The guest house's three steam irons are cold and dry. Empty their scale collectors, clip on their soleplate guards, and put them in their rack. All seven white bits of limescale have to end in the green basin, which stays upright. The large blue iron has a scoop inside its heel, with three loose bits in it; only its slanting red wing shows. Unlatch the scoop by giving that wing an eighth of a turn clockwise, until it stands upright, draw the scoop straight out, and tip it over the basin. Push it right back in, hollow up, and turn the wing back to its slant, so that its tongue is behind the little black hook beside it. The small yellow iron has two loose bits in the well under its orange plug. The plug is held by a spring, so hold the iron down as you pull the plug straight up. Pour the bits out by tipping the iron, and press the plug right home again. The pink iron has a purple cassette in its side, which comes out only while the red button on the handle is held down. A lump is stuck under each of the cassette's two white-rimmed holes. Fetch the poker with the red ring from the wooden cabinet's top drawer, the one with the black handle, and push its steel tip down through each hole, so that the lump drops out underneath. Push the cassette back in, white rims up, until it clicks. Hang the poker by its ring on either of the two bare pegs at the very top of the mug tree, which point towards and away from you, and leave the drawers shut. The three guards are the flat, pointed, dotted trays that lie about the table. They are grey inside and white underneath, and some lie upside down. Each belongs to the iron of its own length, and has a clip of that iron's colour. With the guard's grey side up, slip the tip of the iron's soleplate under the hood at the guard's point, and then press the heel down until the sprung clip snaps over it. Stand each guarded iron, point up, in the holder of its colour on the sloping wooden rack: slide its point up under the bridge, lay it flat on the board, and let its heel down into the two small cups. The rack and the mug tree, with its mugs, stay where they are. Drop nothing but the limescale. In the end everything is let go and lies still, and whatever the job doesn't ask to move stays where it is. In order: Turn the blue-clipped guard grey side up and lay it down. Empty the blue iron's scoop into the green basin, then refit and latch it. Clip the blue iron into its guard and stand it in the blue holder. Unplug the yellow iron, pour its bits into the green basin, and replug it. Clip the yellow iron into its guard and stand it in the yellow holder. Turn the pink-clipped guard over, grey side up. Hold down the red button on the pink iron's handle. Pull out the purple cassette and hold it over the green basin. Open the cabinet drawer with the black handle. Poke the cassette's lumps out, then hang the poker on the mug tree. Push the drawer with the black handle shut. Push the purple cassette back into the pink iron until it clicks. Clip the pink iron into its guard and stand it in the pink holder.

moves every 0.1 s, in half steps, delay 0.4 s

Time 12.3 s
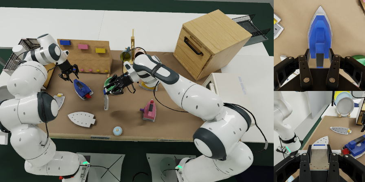C561 R456697353414539467467507594036e577631282 L390734397524594475571501571049e396638300

R490502495
R492500495
R492500495
R492500495
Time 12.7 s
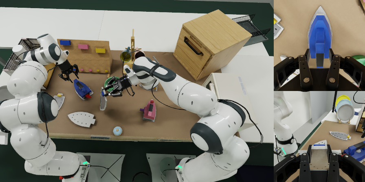C561 R453701353411532466465501594036e576633286 L390734397524594475571501571049e396638300

R494502498
R496504498
R498504498
hold
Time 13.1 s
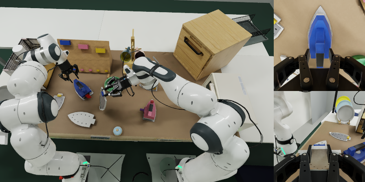C561 R453701353411531466464500593036e576633286 L390734397524594475571501571049e396638300

hold
hold
hold
hold
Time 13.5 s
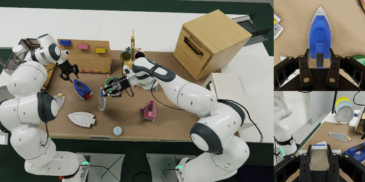C561 R452701353411531467465500594036e576633286 L390734397524594475571501571049e396638300

R500512500
R502524500
R510540503500500498490
R518550507500500496490
R541552517503500490490
R562548526505500486490
R580548532507498480490
R592554530508498476490
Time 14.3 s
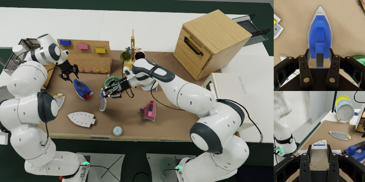C561 R453704353411532467465499594036e575634287 L390734397524594475571501571049e396638300

R598566527508496472490
R601574521506496470490
R597584517506496470490
R591590512506496470490
